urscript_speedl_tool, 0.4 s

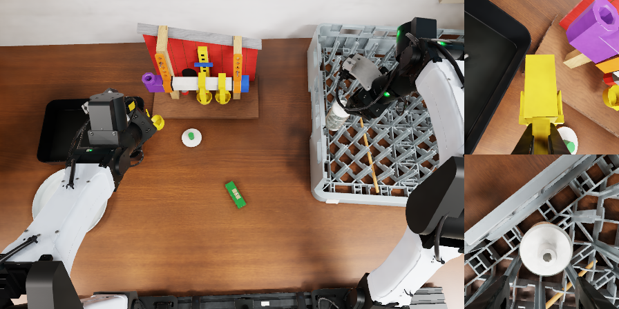R 291 646 382, -24 94 23, 67 -1 74, 46. L -214 662 342, 3 72 69, 78 -45 43, 10. Camera 792, 0 93 36, 100 0 0

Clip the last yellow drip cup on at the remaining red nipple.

speedl(in_tool([0.000, 0.000, 0.000, 0.00, 0.00, 0.00]), a=5) # right
rq_move(132) # right
speedl(in_tool([-0.050, 0.098, 0.013, -0.04, 0.04, 0.73]), a=5) # left
rq_move(255) # left
